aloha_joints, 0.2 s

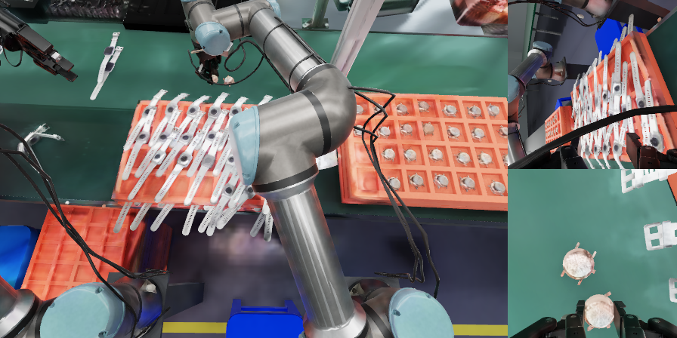R joints 113 -29 41 -102 -90 -42, 734 154 22, 0 0 -100, -91 42 0, 34. L joints 109 -52 57 -45 -128 63, 535 456 258, -37 -78 -50, 22 45 -87, 53. Camera 72 -6 755, 39 1 -92, 2 -100 0
[1.906, -0.900, 0.989, -0.779, -2.236, 1.101, 0.60, 1.974, -0.503, 0.715, -1.783, -1.570, -0.727, 0.39]

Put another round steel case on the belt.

[1.906, -0.900, 0.989, -0.779, -2.236, 1.101, 0.60, 1.974, -0.500, 0.721, -1.792, -1.570, -0.727, 0.55]
